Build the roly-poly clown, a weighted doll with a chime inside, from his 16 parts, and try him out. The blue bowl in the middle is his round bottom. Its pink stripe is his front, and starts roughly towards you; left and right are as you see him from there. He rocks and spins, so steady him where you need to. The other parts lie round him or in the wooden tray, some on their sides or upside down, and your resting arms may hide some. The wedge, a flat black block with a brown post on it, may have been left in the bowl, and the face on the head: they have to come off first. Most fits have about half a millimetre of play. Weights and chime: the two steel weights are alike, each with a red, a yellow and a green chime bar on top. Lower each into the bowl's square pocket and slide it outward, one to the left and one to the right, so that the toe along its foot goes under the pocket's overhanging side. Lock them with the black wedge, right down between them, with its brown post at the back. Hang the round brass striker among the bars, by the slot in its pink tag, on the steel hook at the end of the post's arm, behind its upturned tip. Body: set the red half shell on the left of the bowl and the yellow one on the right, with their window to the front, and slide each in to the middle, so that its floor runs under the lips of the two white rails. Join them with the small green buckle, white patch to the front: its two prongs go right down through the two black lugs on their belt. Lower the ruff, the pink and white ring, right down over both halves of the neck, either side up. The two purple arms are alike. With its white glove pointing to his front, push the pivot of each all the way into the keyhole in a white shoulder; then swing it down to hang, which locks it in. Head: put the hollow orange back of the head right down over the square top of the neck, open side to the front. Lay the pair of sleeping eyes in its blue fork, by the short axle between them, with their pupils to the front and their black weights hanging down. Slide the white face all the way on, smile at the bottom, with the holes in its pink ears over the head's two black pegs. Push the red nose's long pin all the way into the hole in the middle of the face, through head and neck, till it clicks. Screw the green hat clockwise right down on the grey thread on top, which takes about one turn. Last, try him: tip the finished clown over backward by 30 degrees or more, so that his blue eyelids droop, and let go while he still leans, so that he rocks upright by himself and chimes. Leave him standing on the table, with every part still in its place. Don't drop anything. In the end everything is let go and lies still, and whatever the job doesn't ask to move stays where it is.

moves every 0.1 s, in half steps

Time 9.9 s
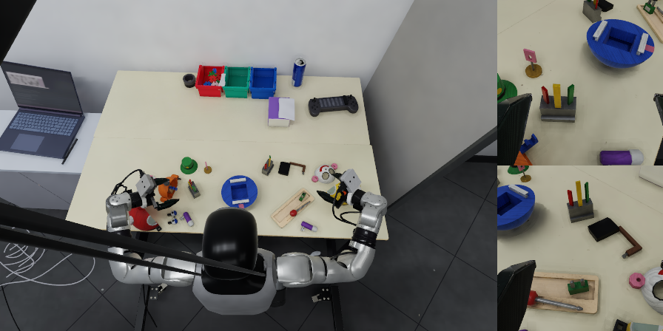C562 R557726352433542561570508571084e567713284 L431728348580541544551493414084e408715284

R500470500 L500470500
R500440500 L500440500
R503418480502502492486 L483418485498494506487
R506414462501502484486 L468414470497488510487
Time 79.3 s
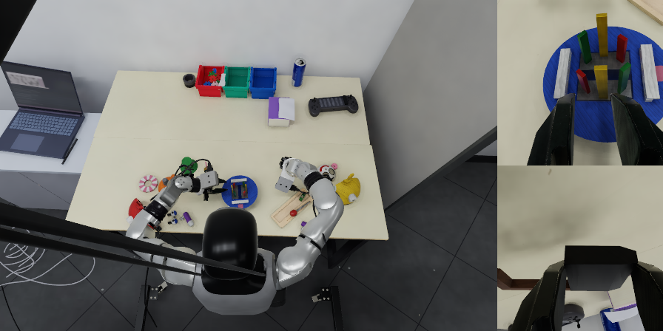C562 R530748380493587549410474534041e550689319 L474742357581554524515520403024e415713305

R468442466501502550490 L509468485537480478500
R468442466501502550490 L509466485537480478500
R464440466501502550490 L507468486537480478500
R460440466501502550490 L505470484539480478500
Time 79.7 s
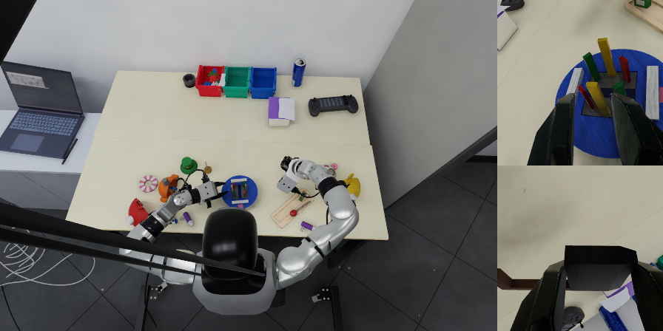C562 R528738374473582551422450538041e557686311 L475738354582536545532536412024e411716296

R460440466501502550490 L503472482539480480500
R458442468501502552490 L503472480539480480500
R458444468501502552490 L505472480537480480500
R458446468499502552490 L505474478537480480500
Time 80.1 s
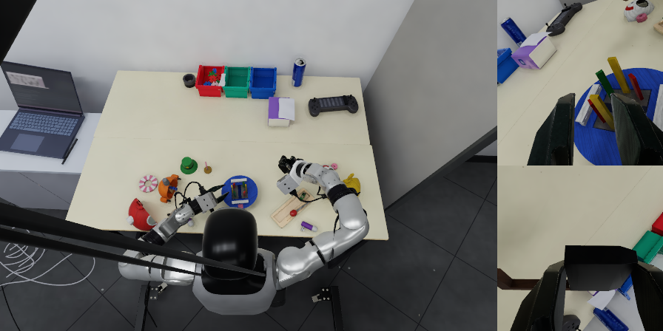C562 R523728370453571553441430541041e562684304 L475734351578515561548549427024e411720287

R458448468501502552490 L505478478537480480500
R458450468501502552490 L505482476535480480500
R458452468501504552490 L507486474533480482500
R458450470501504552490 L505492474533480482500
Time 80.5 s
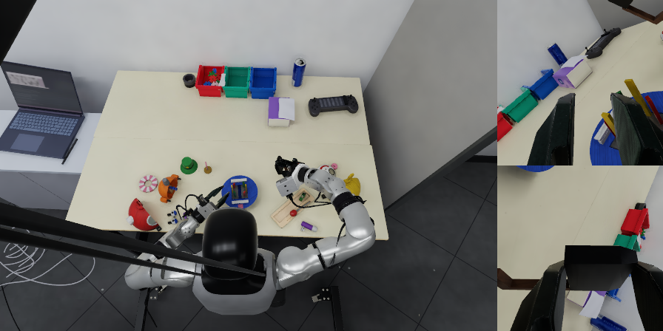C562 R518720365438555556465417542041e565683299 L475730349568490573564556448024e415726281

R458452470501504552490 L507496474533480482500
R458454470501504552490 L507502474531482482500
R456456470501504552490 L507506478527484485500
R456458470501506550490 L507510480523486485500
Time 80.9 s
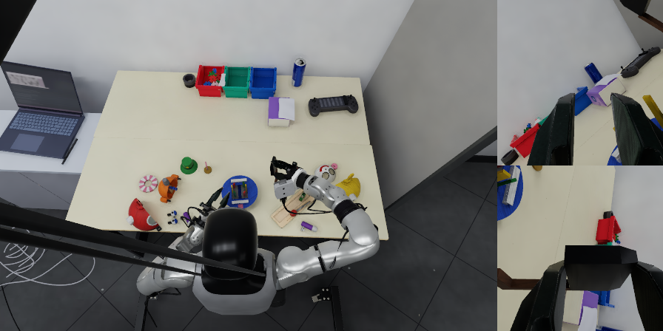C562 R512713361428535559491410542041e566683295 L475728347556468577576557469024e421733278

R456460470499506550490 L509512481514492491500
R458464470499506552490 L509510483
R458468470499506552490 L509508487
R458474470499506550490 L509506487
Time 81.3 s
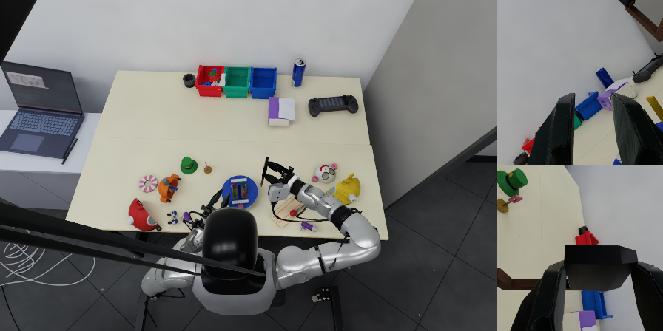C562 R506707357424513564519411541041e567684293 L475729347552463576578558475024e424735277

R456484468499506550490 L507506490
R454492468499506550490e501536520 L507506488
R456502470499504548490e498548528 L507504490
R459496474504504542490 L506502494
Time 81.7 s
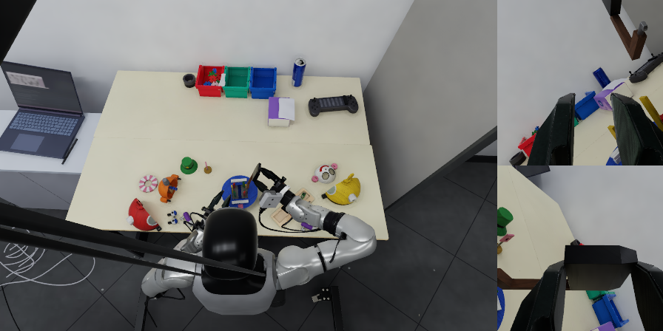C562 R499708353427494568545421542041e566690297 L476730346553463576578557473024e424735277

R463488478508502534490 L502500498
R473502479503502526490
R479508483501500520490
R483510483501500514490
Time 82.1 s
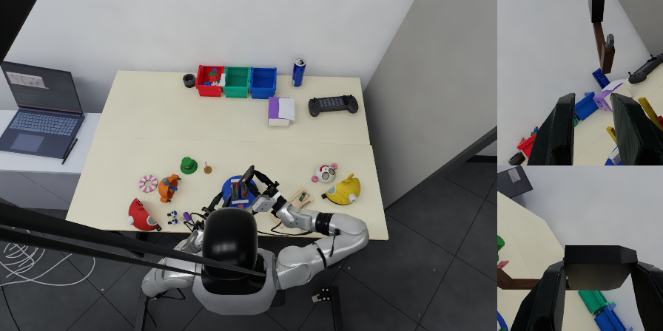C562 R494708351430482569556427539041e564696302 L476730345553463576578557473024e424735277

R487510485501500512490
R487510485501500512490
R485508485501498514490
R487508487501498514490
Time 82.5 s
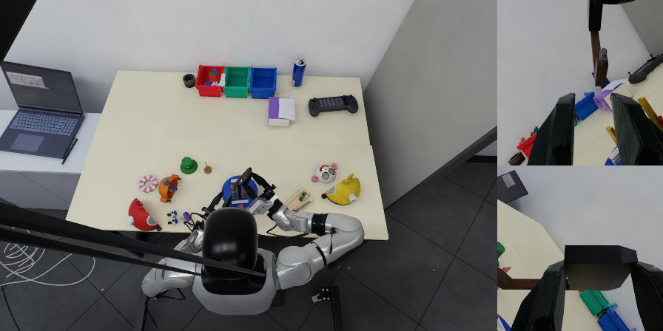C562 R492710350432478570561430537041e563700304 L476730345553463576578557473024e424735277

R491504486499498510490
R495502486498498506490
R497498488
R495498486498496506490
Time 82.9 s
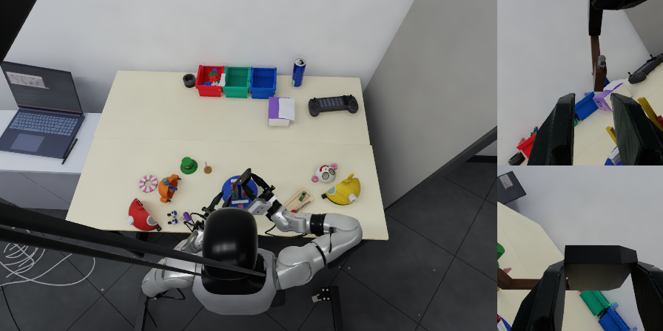C562 R492711350433477570562430537041e562701305 L476730345553463576578557473024e424735277

R495496486498496506490
R495496486498496506490
R495496488500496506490
R498498494
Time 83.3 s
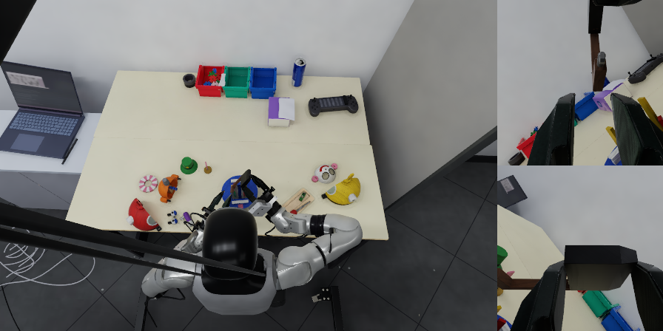C562 R491711349432476570563432538041e562702305 L476730345553463576578557473024e424735277

hold
hold
hold
L509498512
L517496521
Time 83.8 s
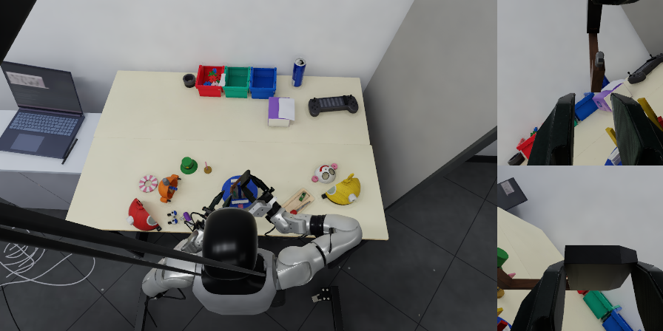C562 R491711349432476569563432538041e562702305 L477729346553463576578557473024e424735277

L521494525498500500500
L515500521
L513498517
L513494515
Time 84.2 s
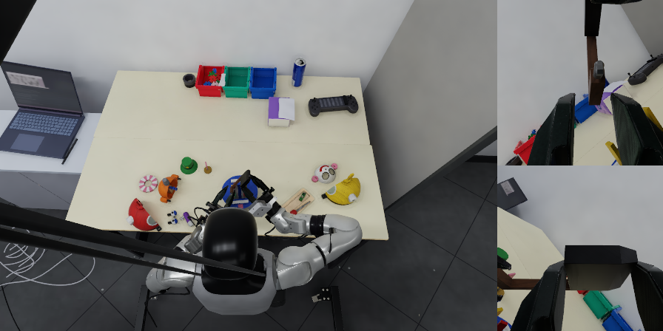C562 R491711349432476569563432538041e562702305 L480729350554464576578557473024e426736280

L511496515
L511494515
L511494515
L509494514
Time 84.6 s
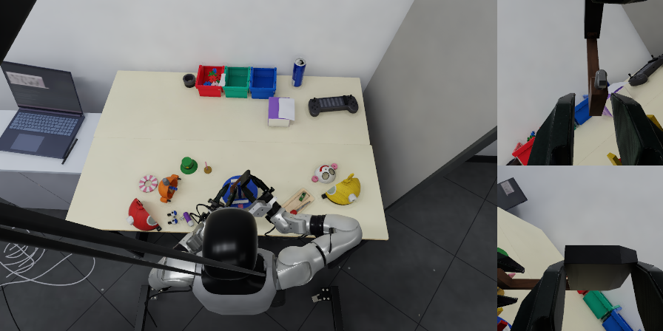C562 R491711349432476569563432538041e562702305 L481728352554464576577557473024e427737282

L506498508
L504498504
L502498502500500498476
L502498502500500498476
